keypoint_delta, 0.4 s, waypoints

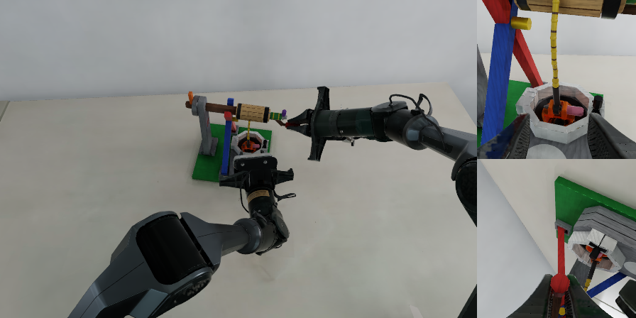R 131 577 489, -66 60 46, -15 49 -86, 11. L 32 621 429, -10 26 96, 99 2 10, 46. Camera 714, 0 83 56, 100 0 0

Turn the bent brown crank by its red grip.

R496496467500509489504498509 L500500500495499500504499501
